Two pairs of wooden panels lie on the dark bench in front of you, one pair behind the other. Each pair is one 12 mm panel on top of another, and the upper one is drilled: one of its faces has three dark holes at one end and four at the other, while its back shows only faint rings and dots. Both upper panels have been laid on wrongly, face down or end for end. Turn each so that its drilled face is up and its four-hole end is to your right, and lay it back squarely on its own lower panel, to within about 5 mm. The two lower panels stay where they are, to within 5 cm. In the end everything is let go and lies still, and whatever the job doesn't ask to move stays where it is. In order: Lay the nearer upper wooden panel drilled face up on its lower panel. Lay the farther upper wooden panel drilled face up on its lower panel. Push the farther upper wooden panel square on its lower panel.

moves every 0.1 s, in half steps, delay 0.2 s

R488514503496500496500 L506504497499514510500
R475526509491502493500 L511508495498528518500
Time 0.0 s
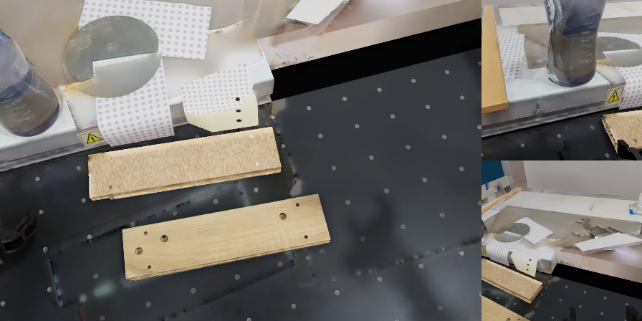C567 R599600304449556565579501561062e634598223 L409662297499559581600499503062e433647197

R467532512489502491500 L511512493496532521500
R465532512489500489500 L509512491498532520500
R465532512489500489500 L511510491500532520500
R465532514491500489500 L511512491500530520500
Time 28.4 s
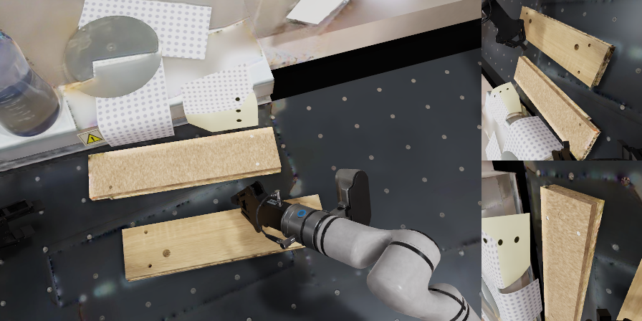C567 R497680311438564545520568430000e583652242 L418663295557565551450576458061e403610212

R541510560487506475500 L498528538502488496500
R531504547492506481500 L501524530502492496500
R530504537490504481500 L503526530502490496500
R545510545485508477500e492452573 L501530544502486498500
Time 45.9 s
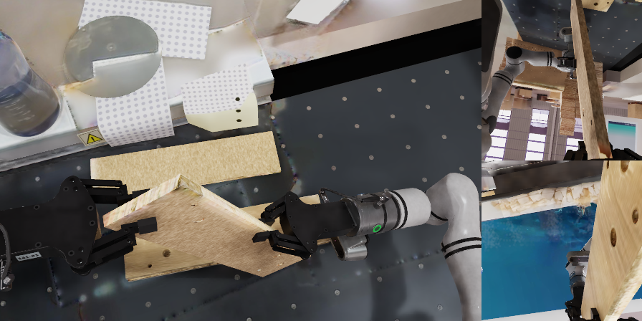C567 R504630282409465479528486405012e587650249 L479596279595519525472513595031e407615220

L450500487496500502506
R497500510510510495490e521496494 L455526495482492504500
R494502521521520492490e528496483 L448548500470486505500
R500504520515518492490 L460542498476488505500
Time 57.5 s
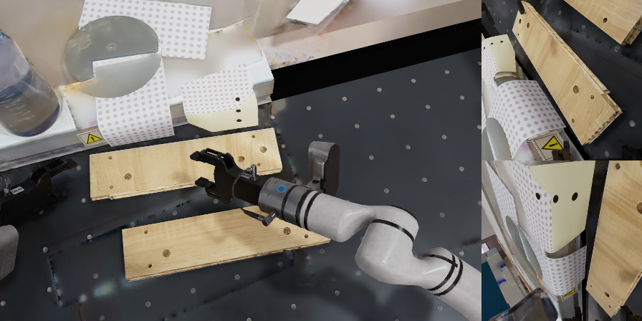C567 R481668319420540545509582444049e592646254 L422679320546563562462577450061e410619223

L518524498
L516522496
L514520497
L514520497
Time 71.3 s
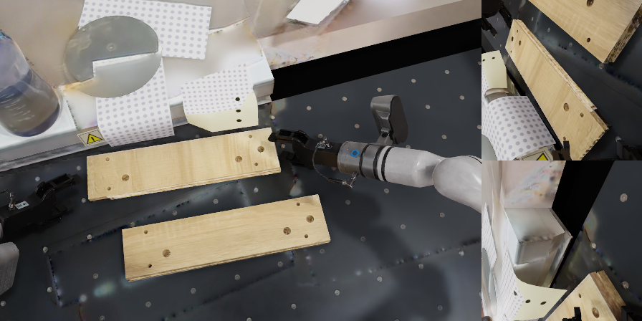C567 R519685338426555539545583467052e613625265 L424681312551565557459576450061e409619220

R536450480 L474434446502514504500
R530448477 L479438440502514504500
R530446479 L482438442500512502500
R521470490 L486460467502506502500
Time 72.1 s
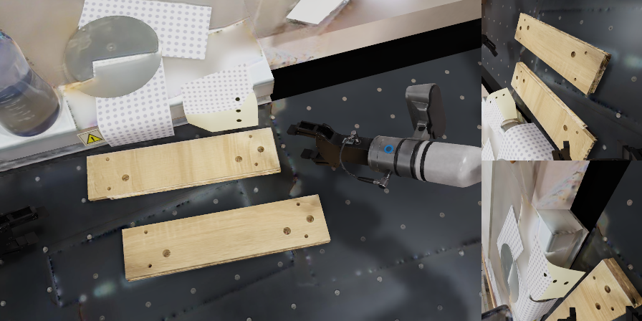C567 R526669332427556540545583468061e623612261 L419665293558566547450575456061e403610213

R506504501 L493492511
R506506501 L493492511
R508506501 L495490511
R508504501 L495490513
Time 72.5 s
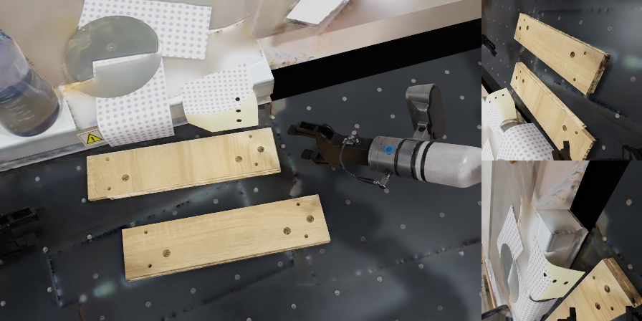C567 R526669332427556540545583467061e623613261 L419665293558566547450575456061e403610212

R508504501 L495490513
R508506501 L495492511
R508506501 L495490511
R508506501 L495490511
R508506501 L495492511
R508506501 L493492511
R506504501 L493492511
R504502502 L495492511
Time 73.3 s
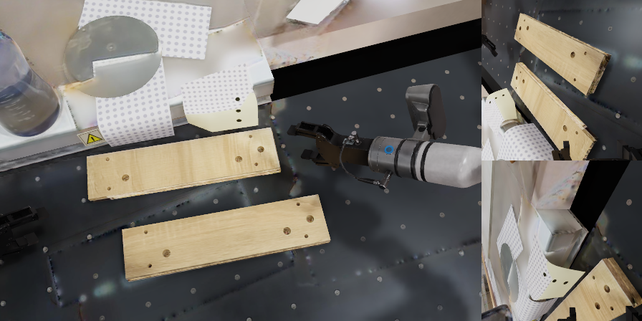C567 R526669332427556540546583468061e623613260 L419665293558566547450575456061e403610212

R504502502 L495490511
R504502502 L495490513
L495492511
L495492511
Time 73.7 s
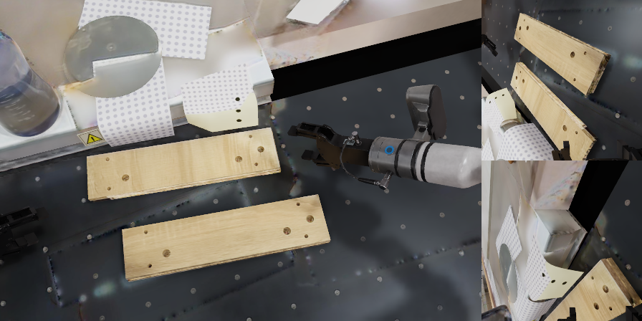C567 R526669332427556540546583467061e623613260 L419665293558566547450575456061e403610212

L495490511
L495490511
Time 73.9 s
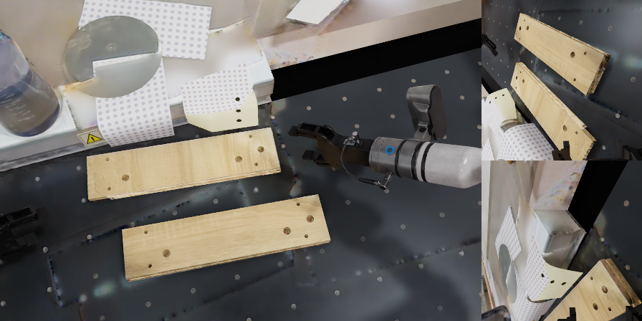C567 R527669332427556540546583467061e623613260 L419665293558566547450575456061e403610212

done
